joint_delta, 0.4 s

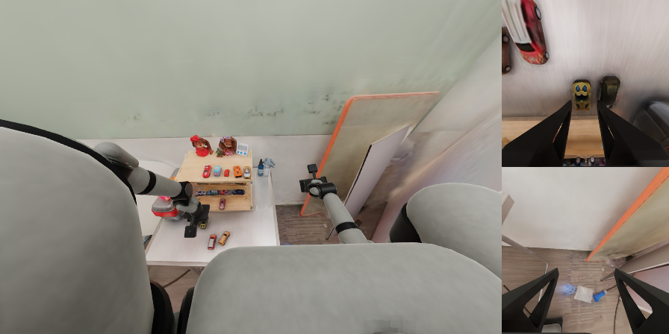R joints 7 15 1 -97 0 41 0, 580 -292 64, 72 -15 -68, 0 -98 22, 89. L joints -60 38 -108 -63 -66 -27 -9, 386 293 35, 3 0 -100, 2 100 0, 40. Torso joints 650. Base. Camera 67 61 693, 72 -1 -69, -2 -100 0

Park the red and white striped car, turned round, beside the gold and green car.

L394616487331692516371506 B500500500
